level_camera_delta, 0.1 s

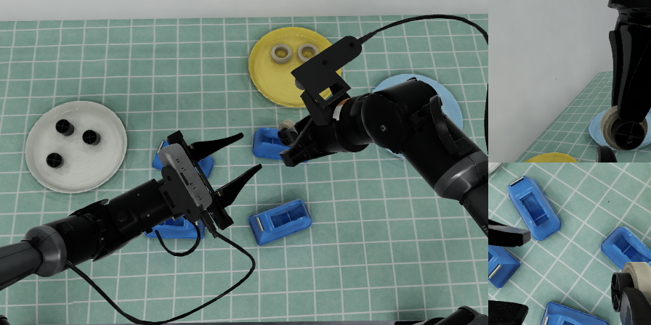R 96 637 291, -39 85 35, 78 10 62, 11. L 16 637 253, 83 5 56, 51 33 -79, 43. Camera 858, 3 93 36, 100 -3 0

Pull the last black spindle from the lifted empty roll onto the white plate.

R496494504504503501489 L507512508498499504499
